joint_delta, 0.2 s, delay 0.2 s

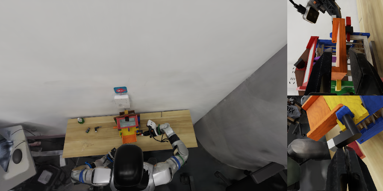R joints -46 -48 45 18 47 28 63, 239 -65 129, -12 85 -51, 82 -20 -53, 0. L joints -10 58 -66 -2 61 5 51, 167 60 127, 62 -78 0, 0 0 -100, 19. Camera 30 -40 1205, 43 -2 -90, -1 -100 2

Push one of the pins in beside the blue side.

R501486492474516519494500 L500500500500500500500501
